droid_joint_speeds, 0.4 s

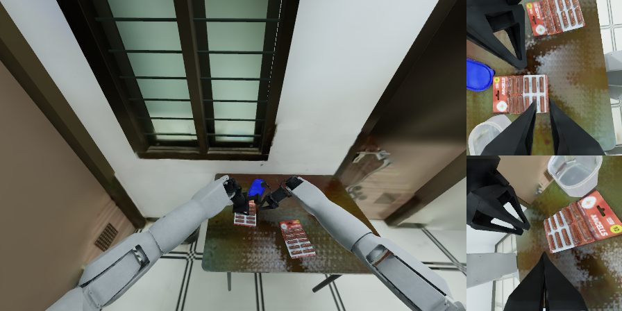R joints -36 -30 45 65 -17 -45 78, 600 -93 106, -23 75 -62, 74 -28 -62, 0. L joints 40 27 -57 -83 -12 31 70, 570 -16 115, -5 -44 -90, -99 13 -1, 22. Torso joints -216. Base. Camera 152 59 804, 79 -1 -61, 0 -100 1

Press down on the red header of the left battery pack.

[0.00, 0.00, 0.00, 0.00, 0.00, 0.00, 0.00, 1.00, 0.00, 0.00, 0.00, 0.00, 0.00, 0.00, 0.00, 0.75, 0.000, 0.050, -0.009, 0.011]
